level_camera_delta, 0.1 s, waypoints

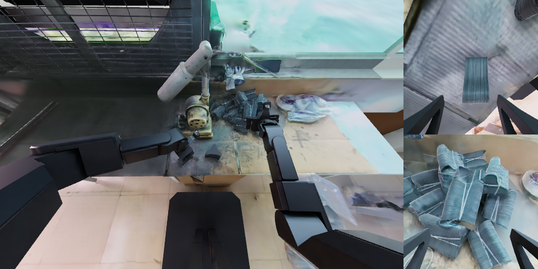R 298 510 391, 10 53 84, 99 -14 -3, 99. L -95 586 223, 0 100 2, 64 1 -77, 66. Base. Camera 655, 0 87 49, 100 0 0

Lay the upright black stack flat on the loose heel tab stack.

R500500500 L497512494498501501499 B500500500
